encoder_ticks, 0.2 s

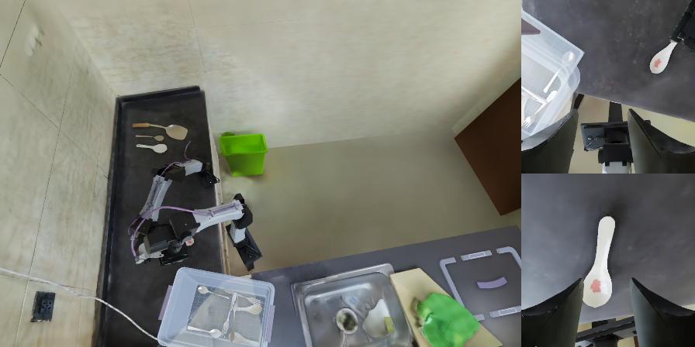R joints 41 130 111 -77 1 71, 287 59 46, -5 -8 -100, -50 -86 9, 45. L joints -1 82 109 -90 0 5, 255 229 303, 47 -1 -88, -9 -100 -4, 48. Camera 81 564 1363, -23 -40 -89, -87 49 0
2514,3524,3312,1177,2064,2856,45,2041,2976,3290,1029,2049,2104,48

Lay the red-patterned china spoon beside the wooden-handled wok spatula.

2488,3537,3329,1172,2051,2907,45,2041,2976,3290,1029,2049,2104,48
